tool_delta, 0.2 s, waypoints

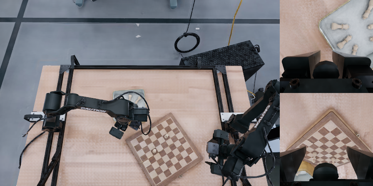R 304 922 101, -36 93 9, -22 1 -98, 79. L -77 987 256, -2 100 7, 47 -5 88, 23. Camera 1069, 0 92 39, 100 0 0

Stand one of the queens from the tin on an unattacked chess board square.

R489497471499501499501 L522525500499514512499
